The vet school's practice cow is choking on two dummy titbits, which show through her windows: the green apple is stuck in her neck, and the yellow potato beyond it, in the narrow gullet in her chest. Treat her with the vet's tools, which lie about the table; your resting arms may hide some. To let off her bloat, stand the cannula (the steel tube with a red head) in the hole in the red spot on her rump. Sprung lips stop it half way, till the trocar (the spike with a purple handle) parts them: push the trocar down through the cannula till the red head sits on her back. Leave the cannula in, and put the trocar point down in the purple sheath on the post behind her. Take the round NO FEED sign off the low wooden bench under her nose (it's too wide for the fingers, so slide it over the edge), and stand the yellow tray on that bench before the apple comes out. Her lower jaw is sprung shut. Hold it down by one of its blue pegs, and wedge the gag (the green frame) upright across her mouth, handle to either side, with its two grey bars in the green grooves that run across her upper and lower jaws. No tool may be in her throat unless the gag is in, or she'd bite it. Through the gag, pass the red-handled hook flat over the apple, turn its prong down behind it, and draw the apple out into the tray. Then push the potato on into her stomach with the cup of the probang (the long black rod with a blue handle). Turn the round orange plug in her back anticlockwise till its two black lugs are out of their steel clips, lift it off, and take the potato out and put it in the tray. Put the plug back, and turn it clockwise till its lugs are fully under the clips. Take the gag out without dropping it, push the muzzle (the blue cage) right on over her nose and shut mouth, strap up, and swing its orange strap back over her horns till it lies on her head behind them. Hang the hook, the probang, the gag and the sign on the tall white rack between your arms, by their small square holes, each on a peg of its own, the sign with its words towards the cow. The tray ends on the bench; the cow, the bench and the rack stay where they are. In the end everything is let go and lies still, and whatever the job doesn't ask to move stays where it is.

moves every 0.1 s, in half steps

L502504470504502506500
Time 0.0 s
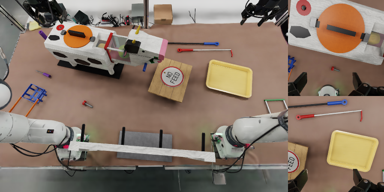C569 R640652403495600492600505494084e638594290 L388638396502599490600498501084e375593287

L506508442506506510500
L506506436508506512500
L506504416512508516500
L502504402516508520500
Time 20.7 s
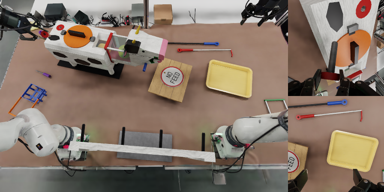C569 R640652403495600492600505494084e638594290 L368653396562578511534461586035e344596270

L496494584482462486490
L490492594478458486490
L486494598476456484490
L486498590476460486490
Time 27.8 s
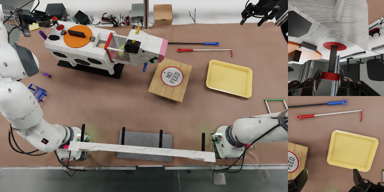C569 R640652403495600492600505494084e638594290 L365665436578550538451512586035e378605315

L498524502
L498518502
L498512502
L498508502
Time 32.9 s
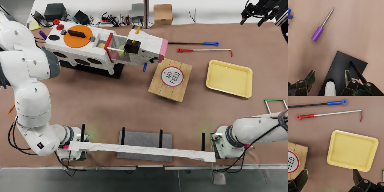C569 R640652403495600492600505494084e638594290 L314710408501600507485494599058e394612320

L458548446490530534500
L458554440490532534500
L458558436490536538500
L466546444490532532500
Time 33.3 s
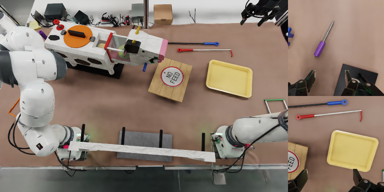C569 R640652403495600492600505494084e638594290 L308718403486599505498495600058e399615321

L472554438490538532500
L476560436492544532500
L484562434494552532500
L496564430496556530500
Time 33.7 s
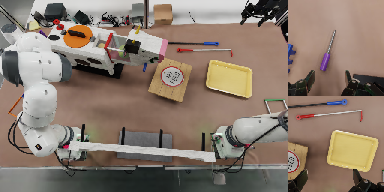C569 R640652403495600492600505494084e638594290 L303726398474596506513498599058e403616321

L508562440498554522500
L520560452502550514500
L526552464504544506500
L526534476504532500500
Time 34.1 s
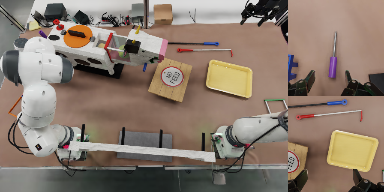C569 R640652403495600492600505494084e638594290 L302735391463592510534503594058e404617321

L520524486504522496500
L514516494504516494500
L512516498504514494500e450468490
L512516500504512494500
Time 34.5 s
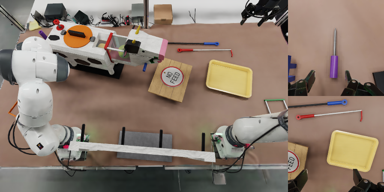C569 R640652403495600492600505494084e638594290 L301741390463592512538503592058e400616322

L512514502504512494500
L512510504504512496500
L510506506504512496500
L512504506504512496500
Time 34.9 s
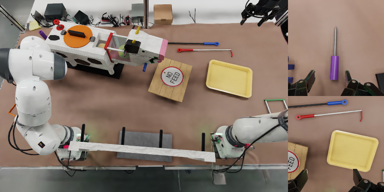C569 R640652403495600492600505494084e638594290 L301744390464592512538503592058e397616324

L514498506504512496500
L516492506504512496500
L516488504504512498500
L518488504504512498500
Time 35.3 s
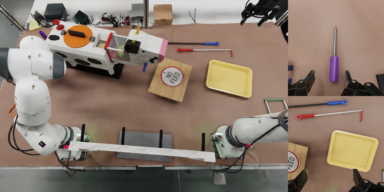C569 R640652403495600492600505494084e638594290 L300745390464593512539503592058e395616325

L518488502504512498500
L518490502504510496500
L518488502504510496500
L518488502504510496500
L518488502504512496500
L518488502504512496500
L518490502504512496500
L518488502504510496500
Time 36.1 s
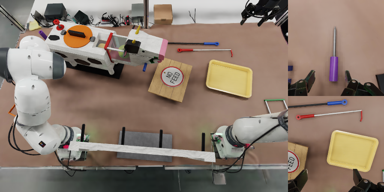C569 R640652403495600492600505494084e638594290 L300745390464593513539502592058e395616325

L518488502504510498500
L518488502504510498500
L518488502504510498500
L518488502504510498500
L518488502504510498500
L518488500504510498500
L518490498502510496500
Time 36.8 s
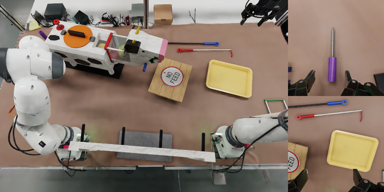C569 R640652403495600492600505494084e638594290 L300744391464592514541502591058e395616324

L516494494502506496500
L514496490502506496500
L512498488
L510500488
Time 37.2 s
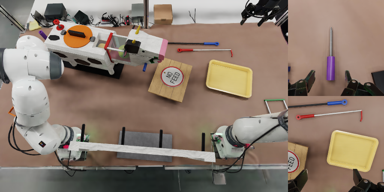C569 R640652403495600492600505494084e638594290 L301743392465592515542501591058e394615323

L508500490
L508500490
L508500490
L508500490
L498526492
L490546492
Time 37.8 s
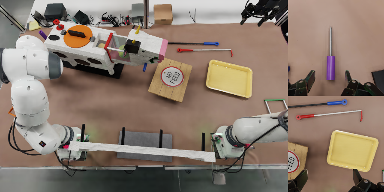C569 R640652403495600492600505494084e638594290 L301744392465592516542500591058e393615323

L488550492
L482548498498502500492
L482540506500502500492
L484536512500502500493
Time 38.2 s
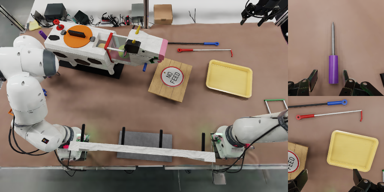C569 R640652403495600492600505494084e638594290 L300752390467593516543499590050e387616327

L484536510
L484534506
L484532506498502504491
L484532504496502504491
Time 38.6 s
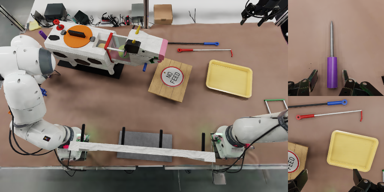C569 R640652403495600492600505494084e638594290 L299755391468593517543498590049e383617329

L484532504496502504492
L482534504496502504500
L482532504496502504500
L484528502496500504500
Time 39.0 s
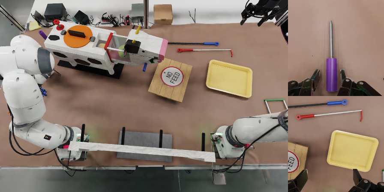C569 R640652403495600492600505494084e638594290 L298757391468593518543498590041e381618330

L486524502496500504500
L490520500496500504500
L492518500496502504500
L492518500496502504500
L490518500496502504500
L490518498496502504500
L490518498496500504500
L490518498496500504500
L492518498496500504500
L492518498496500504500
L492518498496500504500
L492518500496500504500
L492518500496502504500
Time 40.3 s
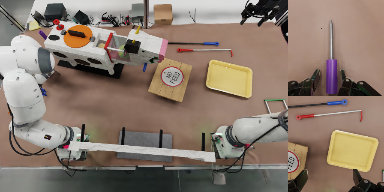C569 R640652403495600492600505494084e638594290 L297758392468593517543498590041e381619331

L492516500496502504500
L492514500
L492512500
L494510500
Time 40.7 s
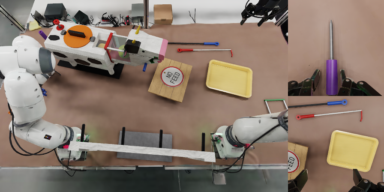C569 R640652403495600492600505494084e638594290 L297759392467593517543499590041e381620332

L494510500
L494510500
L494510500
L494510500
L494510500
L494508500
L496504500
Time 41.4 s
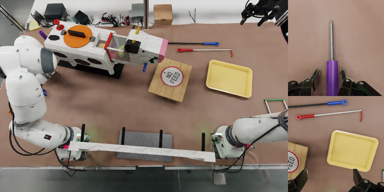C569 R640652403495600492600505494084e638594290 L297760392467593516544500590041e381621332

hold
hold
hold
hold
L500498500500500500460
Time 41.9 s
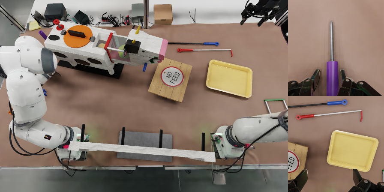C569 R640652403495600492600505494084e638594290 L296760392466593516544500590040e381622333

L500498500500500500460
L500498500500500500461
L500498498500500500476
L502500498500500500478
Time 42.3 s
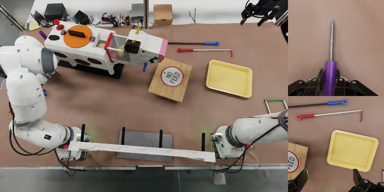C569 R640652403495600492600505494084e638594290 L296760392466593516544500590022e382621332

L502500498500500500478
L502500498500500500478
L502500498
L502498498
L502500498
L502500498
L500468498
L500438498
L508400508502496492490
L522374514502494484490
L542368528506490468490
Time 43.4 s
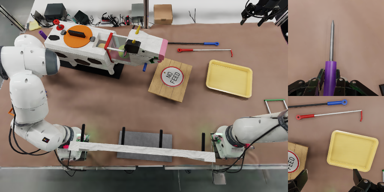C569 R640652403495600492600505494084e638594290 L295748395467593517543499590022e386618329

L552372538510484456490
L554374540512480448490
L548368540512478446490
L546354536510476448490
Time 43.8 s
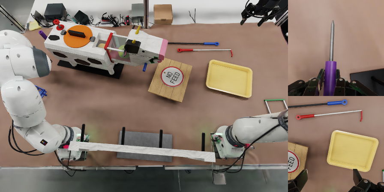C569 R640652403495600492600505494084e638594290 L300730403486597521533484593022e384609319

L546346532508476450490
L548340526504476452490
L550340520502476454490e442448418
L552342514500476456490e442456422
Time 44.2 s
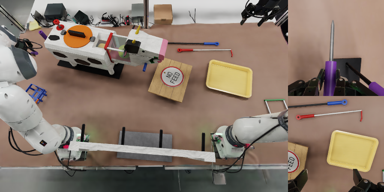C569 R640652403495600492600505494084e638594290 L306708410506596526518474595022e378602310

L552342512498476456490
L558344508496476456490
L558346506496476458490
L558350506494476458490
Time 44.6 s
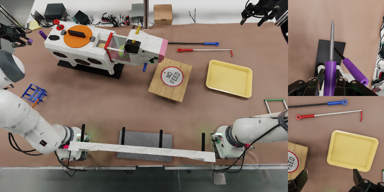C569 R640652403495600492600505494084e638594290 L313688414522593529503469595022e373599304

L562352506494478458490
L568354510494478456490
L570356516496478454490
L576360522494478452490
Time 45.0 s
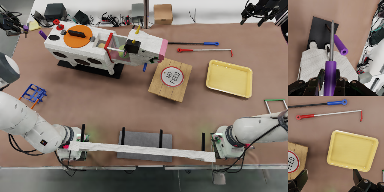C569 R640652403495600492600505494084e638594290 L323667418538587532488470595022e370598302

L580366526494480452490
L584372528492482452490e482506512
L586380532490482452490
L588388534486482450490
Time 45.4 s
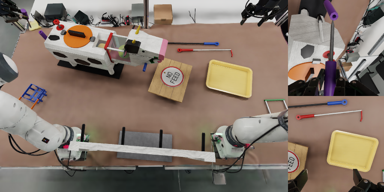C569 R640652403495600492600505494084e638594290 L337646425556574537474473593022e368598302

L590394536484484448490
L590406538482486450490
L590418540480488450490
L578442534480490458490
